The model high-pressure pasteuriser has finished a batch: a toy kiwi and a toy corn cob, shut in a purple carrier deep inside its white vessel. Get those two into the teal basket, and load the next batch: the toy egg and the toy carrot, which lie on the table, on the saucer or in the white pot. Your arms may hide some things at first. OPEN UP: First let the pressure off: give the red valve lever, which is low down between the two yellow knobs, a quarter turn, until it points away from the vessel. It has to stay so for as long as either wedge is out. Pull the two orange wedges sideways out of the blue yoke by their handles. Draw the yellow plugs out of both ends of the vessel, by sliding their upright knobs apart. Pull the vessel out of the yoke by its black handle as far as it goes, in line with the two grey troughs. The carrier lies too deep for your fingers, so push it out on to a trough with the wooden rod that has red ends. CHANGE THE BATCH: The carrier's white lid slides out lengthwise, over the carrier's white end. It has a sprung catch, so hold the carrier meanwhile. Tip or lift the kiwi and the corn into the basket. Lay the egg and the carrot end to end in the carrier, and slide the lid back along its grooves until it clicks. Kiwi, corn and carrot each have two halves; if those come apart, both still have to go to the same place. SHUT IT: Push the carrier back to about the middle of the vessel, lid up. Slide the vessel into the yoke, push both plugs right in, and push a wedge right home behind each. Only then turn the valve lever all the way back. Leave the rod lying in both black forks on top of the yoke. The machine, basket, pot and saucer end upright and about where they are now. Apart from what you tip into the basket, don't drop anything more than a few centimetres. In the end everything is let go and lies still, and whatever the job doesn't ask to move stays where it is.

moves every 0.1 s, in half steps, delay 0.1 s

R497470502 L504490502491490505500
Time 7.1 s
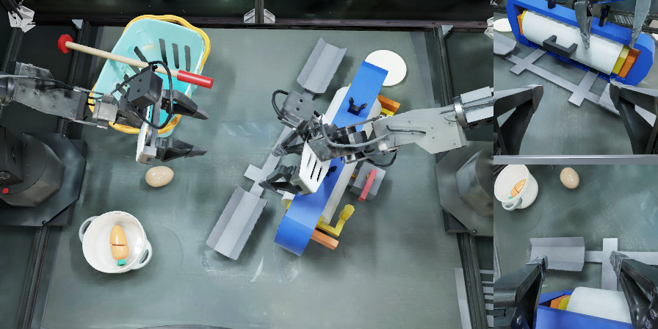C569 R505679317426568502533534588070 L480674330591542496498513599069

R494440505 L508480507479480509500
R512418496497502502489 L512468506478476507500
R530412487496502505489 L516460511478478504500
R539424482496502505493 L513464507482480504500
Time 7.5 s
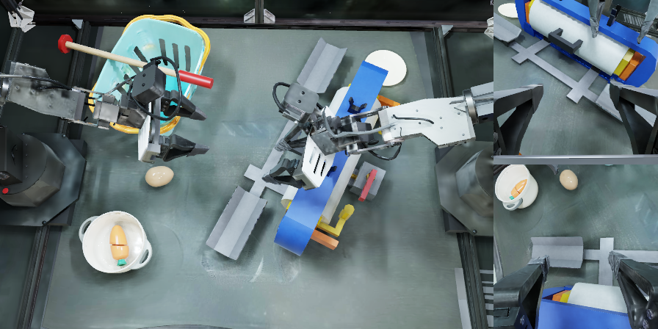C569 R507673318428570503534532588063 L480673330588548500487523596069

R554446471498502497484 L514464512484480502500
R569468464496504488484 L515466509484480502500
R577482465495506481491 L513466510484480502500
R580492466496506478484 L513466513483480501500
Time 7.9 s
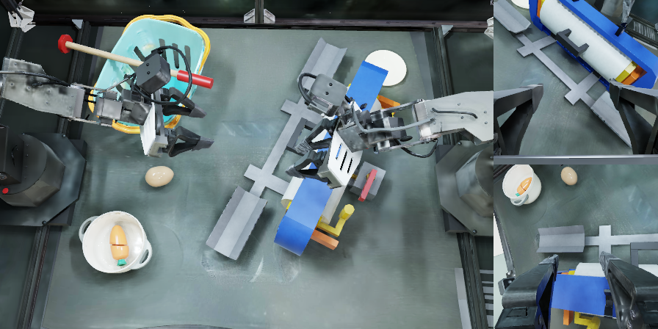C569 R517665315431572504538532587045 L481670331585552505475532591069

R582500469495508474485 L511468511481480502500
R584504471495510474491 L511468514481478502500
R583510473495510474483 L511466514483478501500
R584516475496510472484 L509470515484478502500
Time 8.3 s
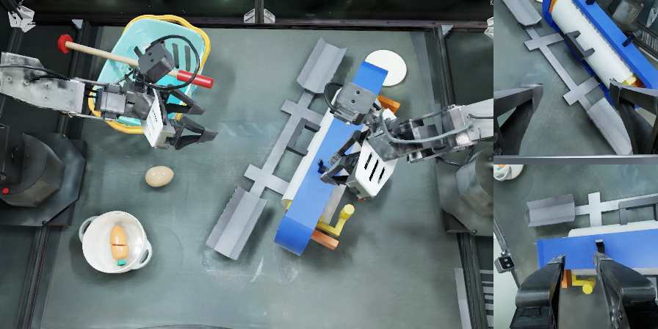C569 R533665310445583505549527583024 L481667333581557510460542582069

R583518476495508471491 L511468514486480501500
R570536489496506478492 L509472515488480501500
R558556503496506482492 L509474518487480503500
R550566512497506487500 L508476517487480503500
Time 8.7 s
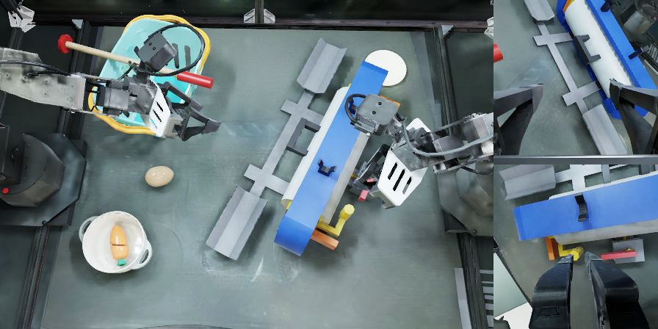C569 R544670308456590506555522580009 L482666335578561514450547573069

R532546508498504491500 L508480514491486502500
R516548518498504497496 L509482511491486502500
R508560524 L508482514490482503500
R509574531 L508482517487480503500
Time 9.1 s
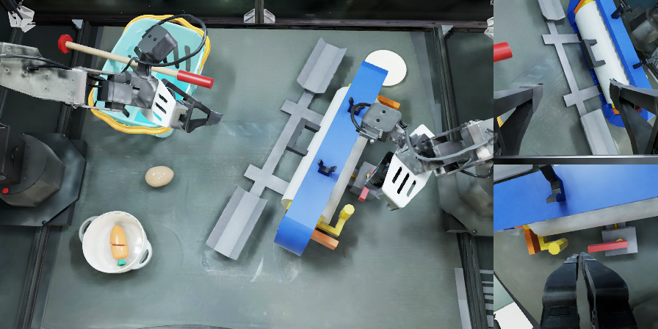C569 R550680311461592505558520579000 L482664337575564518442550565069

R506552521 L507484512493486501500
R500552510 L507484515490482503494
R496560505 L506484521485474507494
R494570505 L506484524481468508495
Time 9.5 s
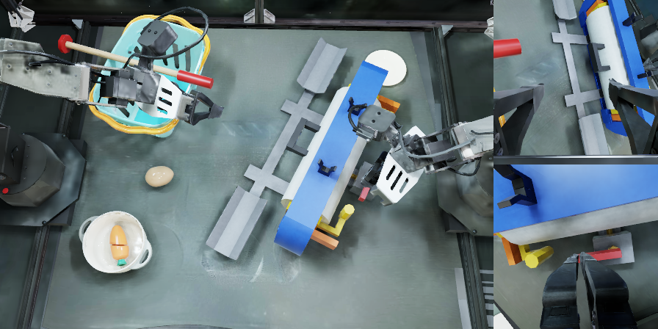C569 R551690314460592505558521579000 L481664339570568521433552554066

R494570505 L504486525481466508500
R495546504 L502486526482466506500
R498522501 L504486528482466506500
R502510499 L504486528483466508500
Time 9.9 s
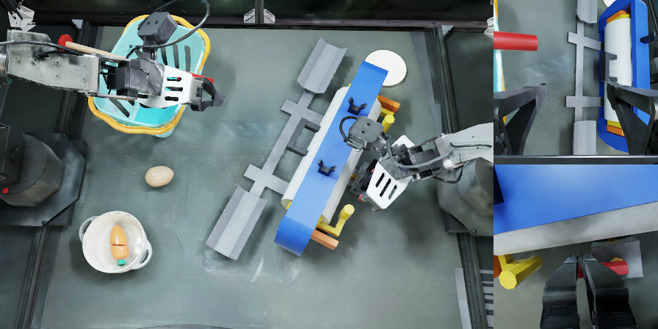C569 R550699315460592505558521579000 L481664342561575525421552533063

R503508500 L504484528483464508500
R520506490499500496500 L501486530483462508500
R537508479498498491500 L500486533483462508500
R553508477498490484500 L500486533483462508495
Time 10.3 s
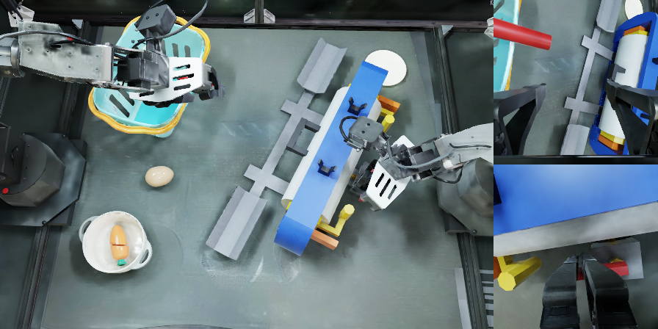C569 R550699315460592505558521579000 L481664345550582528414549510063

R561510478497486480500 L500484533485462507495
R564508491496484475500 L500484533485462507495
R565506502494484472500 L500484533486462508500
R560506519494484469500 L499484534488460507500
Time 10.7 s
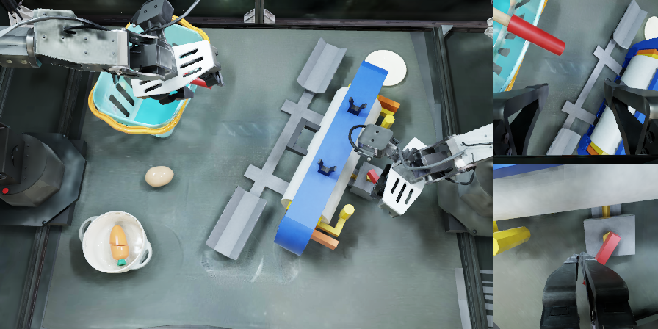C569 R559700312470595500552516584000 L480663348538588529411543486057

R556506530494486469500 L497486532488460507500
R534504521494492479500 L499488531488460507500
R518504514499500488500 L497488532489460509500
R514506515501502492500 L498490530489460509500
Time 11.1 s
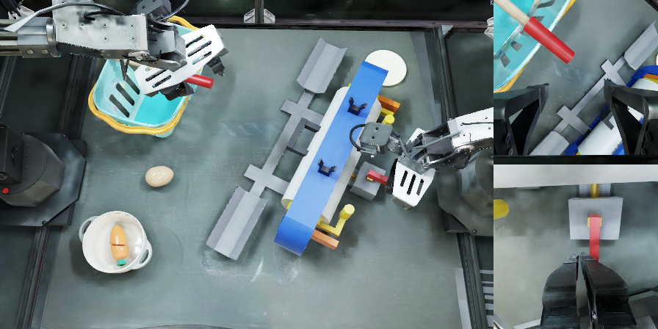C569 R566700313482598494546514588000 L480663352526592529414536463057

R514506515504502492500 L496490528489460509500
R507480502502502493500 L496492528492464509495
R500454490502502493500 L495492526492466509495
R491436482 L497492522493470508500
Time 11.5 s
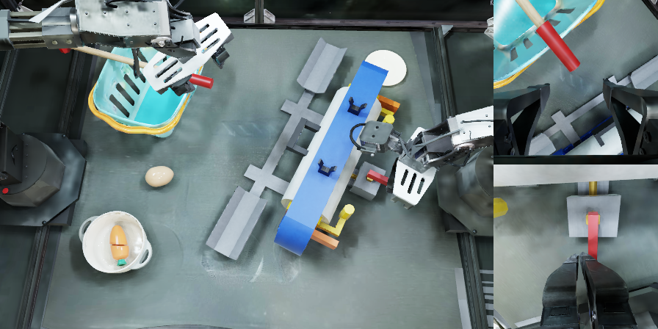C569 R567699314484599494547513587000 L479664355513595527422527444054

R471438459 L497494522495472506500
R456446443 L496494521495472506500
R449456438 L498494520495472506500
R447464435501496502514 L496496518493472508500
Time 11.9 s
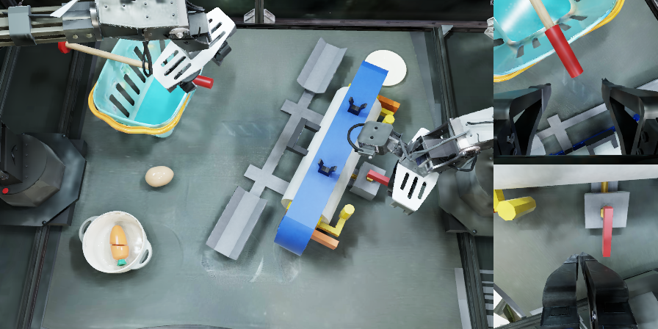C569 R563690308486599495548511587000 L479665356504597524430520431052

R442468436500498500506 L495496516495472509500
R444470435 L495496516495472509500
R436476441502498496507 L495498516495472509500
R429484444502498493511 L495498516496470511500
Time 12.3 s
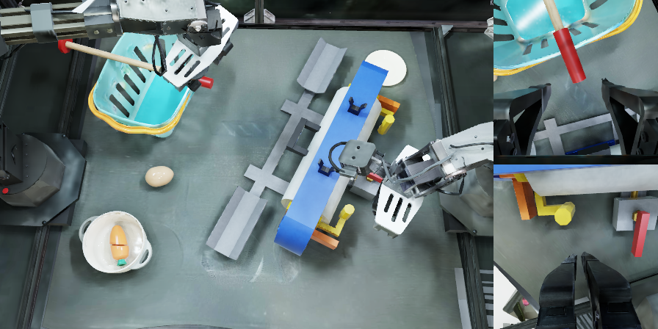C569 R554686298488599496548510587005 L478667357493598520440512421052

R435488452501498492507 L494498515497474510500
R435496462501498489515 L494498512497470512500
R438502469503498488514 L493500511495470514500
R450500475503498490508 L494498512496476511500
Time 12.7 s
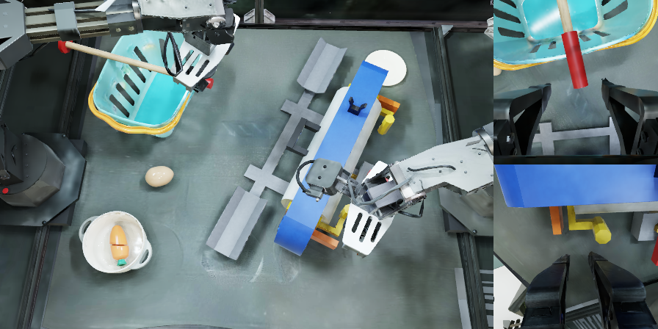C569 R543686291495600498548504588023 L478669358482597515452505413052

R467510483501498494508 L496494511498480507500
R477516487499500498507 L496492511499482506500
R481518489 L497490510501484504500
R480514490498500501500 L497488510500486503500
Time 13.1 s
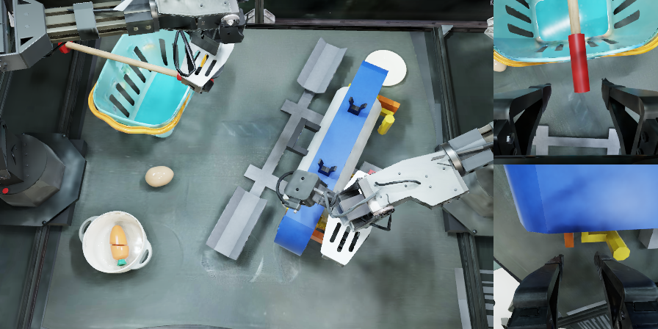C569 R539690289500600499548501588033 L477671358475596511461500408052

R482510494 L497490510501488502500
R484506492 L497488512501490502500
R484506492 L496488511501490502500
R484506492 L497486512501490502500
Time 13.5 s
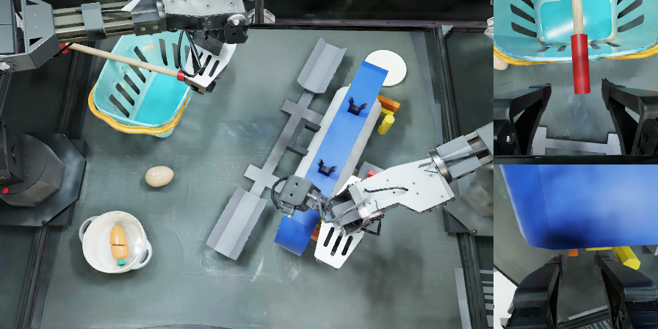C569 R537694289502600499547500588033 L477671358472595509464499407052

R485504494 L499486511500490500500
R488500494498500501500 L497486510502492499500
R489496496 L497488510502492499500
R490492497 L497486510502494499500
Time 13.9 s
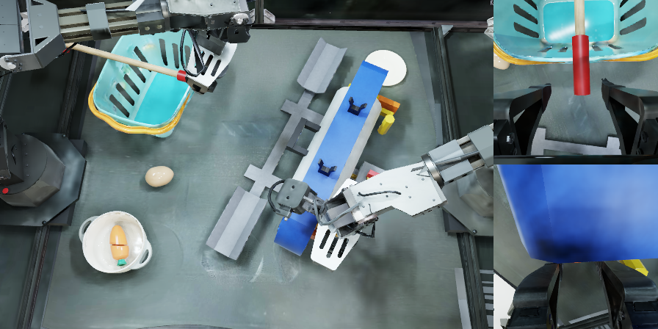C569 R536696288502600499547500588033 L477672358470595508467497406052

R492488496 L499484508503494498500
R491488495 L499488508
R492490496 L499492506
R495492496 L498492504
